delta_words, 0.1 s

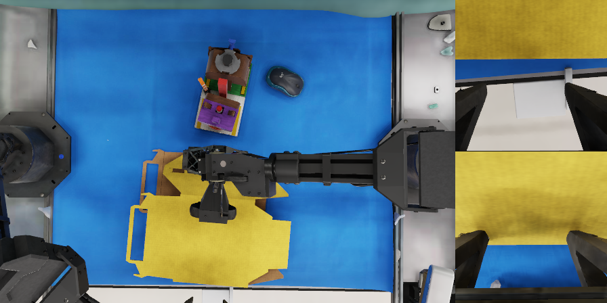R -17 693 -7, 0 100 4, -100 0 7, 64. L -40 609 -315, 2 96 28, 100 1 -9, 63. Camera 722, 0 100 2, 100 0 0

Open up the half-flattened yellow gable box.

R right 3 up 3 away 4 tipaway 0 open 1 L right 0 tipaway 0 open 1
